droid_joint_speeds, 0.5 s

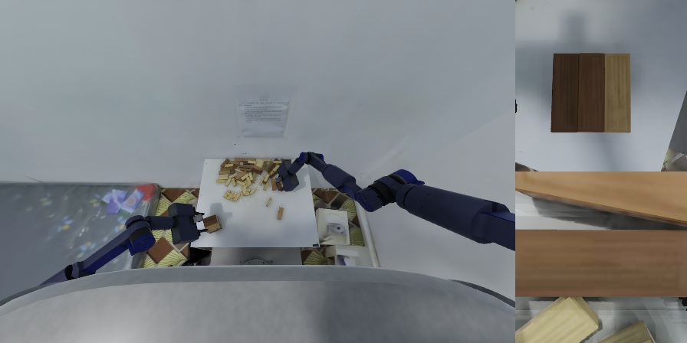R joints -48 94 62 -17 36 54 -101, 487 -144 17, -6 25 -97, 97 24 0, 65. L joints 89 64 -44 -108 -27 58 25, 240 236 172, 17 -47 -87, -94 -34 0, 68. Base. Head 0 63. Camera 94 -1 964, 45 -1 -89, -1 -100 1

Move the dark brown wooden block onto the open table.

[-0.23, -0.25, -0.35, -1.02, 0.06, 0.48, 0.57, 0.34, 0.00, 0.00, 0.00, 0.00, 0.00, 0.00, 0.00, 0.19, 0.000, 0.000, 0.000, 0.00, 0.00]
